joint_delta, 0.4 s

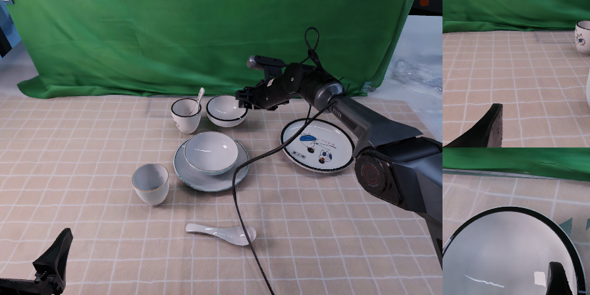R joints 17 148 -133 12 33 1, 610 -55 57, 56 37 -74, 25 -93 -27, 40. L joints -1 -1 2 -7 16 6, 177 286 154, 97 -5 -25, -5 -100 2, 99. Camera 14 31 518, 68 -2 -73, 1 -100 3

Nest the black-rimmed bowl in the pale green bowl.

R508511486487503511460
